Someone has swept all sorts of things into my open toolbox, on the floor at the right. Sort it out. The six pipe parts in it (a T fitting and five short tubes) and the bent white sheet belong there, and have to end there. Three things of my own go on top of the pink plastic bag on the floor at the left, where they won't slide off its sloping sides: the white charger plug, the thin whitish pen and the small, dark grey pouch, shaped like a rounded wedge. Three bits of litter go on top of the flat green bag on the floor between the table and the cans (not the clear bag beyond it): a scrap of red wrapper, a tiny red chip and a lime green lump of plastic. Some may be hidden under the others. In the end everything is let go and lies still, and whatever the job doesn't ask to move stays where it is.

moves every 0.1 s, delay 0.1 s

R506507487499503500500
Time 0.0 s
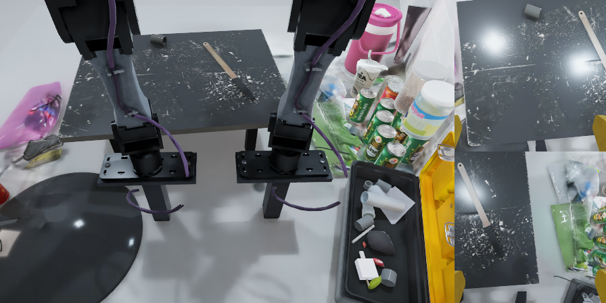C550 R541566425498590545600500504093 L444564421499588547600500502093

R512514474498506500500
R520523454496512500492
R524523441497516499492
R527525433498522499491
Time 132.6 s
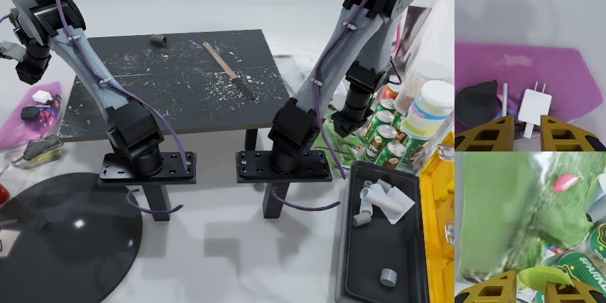C550 R593673411514599509584484552015 L340655453439579513506489599015

R503522503501501498500
R503514503
R502509502500501499500
R502504502
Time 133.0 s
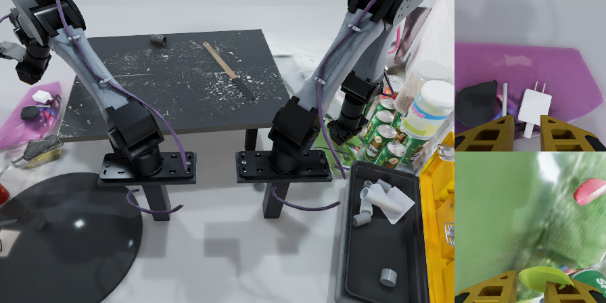C550 R592680411514599508584484552015 L340655453439579513506489599015

R502501502
hold
hold
hold
R500500501500501499530
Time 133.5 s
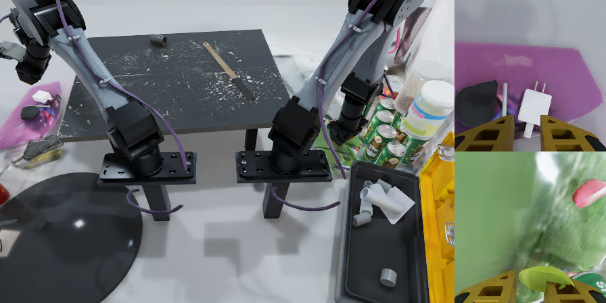C550 R593681411514599509584484552015 L340655453439579513506489599015

R500500501500500499530
R499500501500500499518
hold
hold
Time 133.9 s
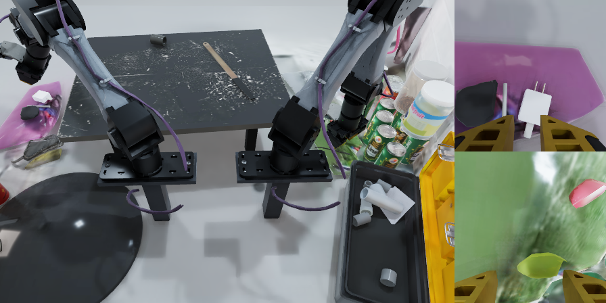C550 R593681412515599509584483552044 L340655453439579513506489599015

hold
R495492495498500502500
R491484492497500503500
R491467491497500503500
R491451492498500503500
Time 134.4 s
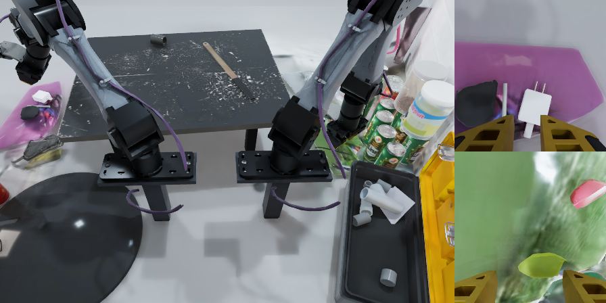C550 R593680411514599508584484552044 L340655453439578513506489599015

R493445494
R492449494499500502500
R491462492498500502500
R492470493498500502500
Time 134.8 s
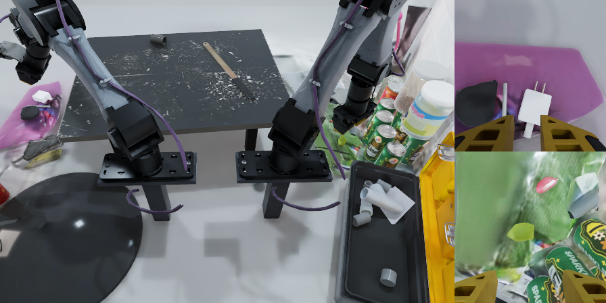C550 R594665413517598510584480551044 L340655453439578513506489599015

R492479494
R494485495
R495489496
R496490497
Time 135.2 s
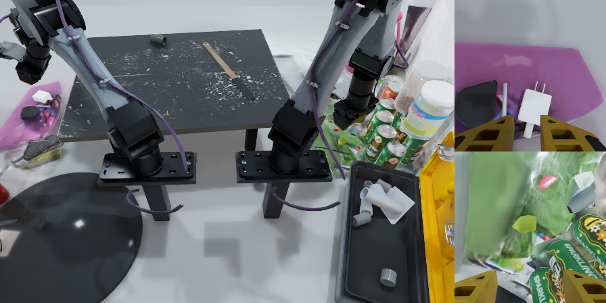C550 R593661412516598509584482551044 L340655453439578513506489599015

R497489498
R498489498
R498489498
R498489498
R498489498
R498489499
R499491499
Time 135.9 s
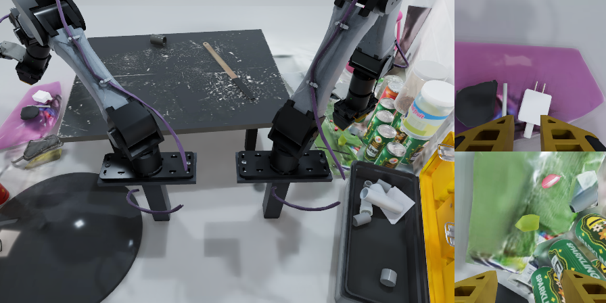C550 R593661412515598508584483551044 L340655453439578513506489599015

R498494498
R498494498
R498494498
R498494498
R498494498
R498494498
R498494498
R499495499
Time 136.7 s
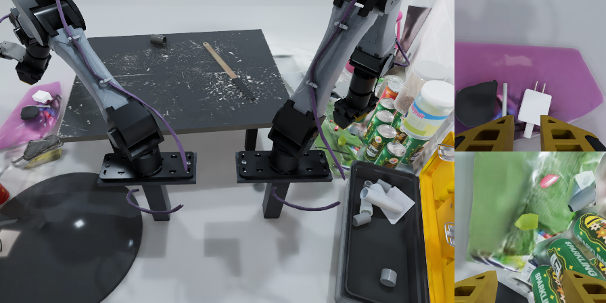C550 R593660412515598509584482551044 L340655453439578513506489599015

R498498498
R498500498
R498501498
R498501498
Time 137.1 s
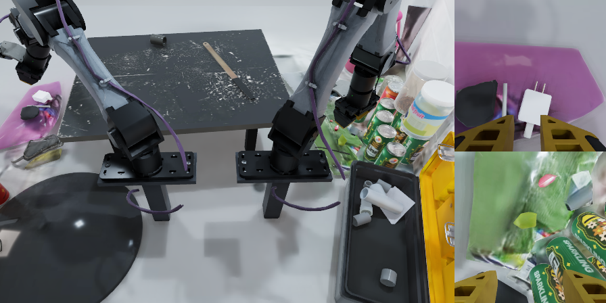C550 R593659412516598509584482551044 L340655453439578513506489599015

R499501499
R499501499
R499501499
R499501499
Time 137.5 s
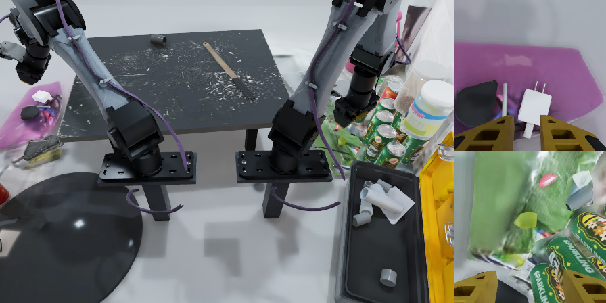C550 R593659412515598509584482551044 L340655453439578513506489599015

R499501499
hold
hold
hold
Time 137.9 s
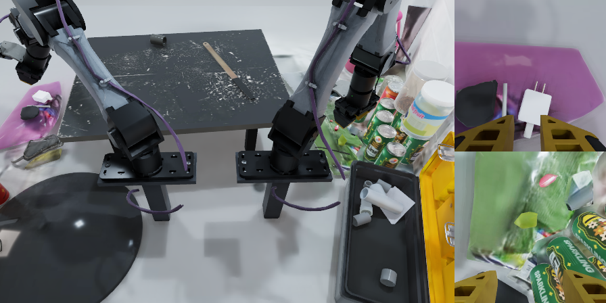C550 R592659412515598509584482551044 L340655453439578513506489599015

hold
hold
hold
hold
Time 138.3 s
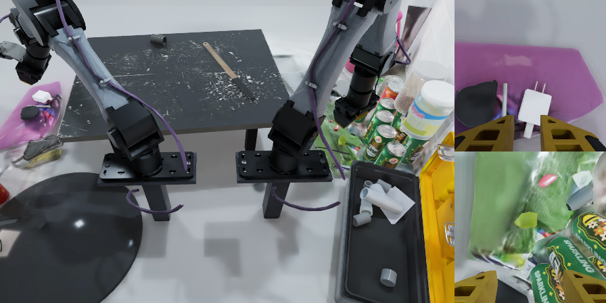C550 R592659412515598509584482551044 L340655453439578513506489599015

done
